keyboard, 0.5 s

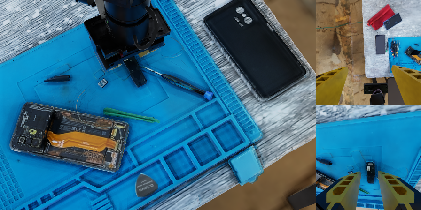R -47 638 298, -7 100 -4, 88 7 46, 38. L -467 360 -16, -22 89 41, 88 0 48, 94. Camera 667, 0 95 32, 100 0 0

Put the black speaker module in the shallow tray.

R> f7 x1
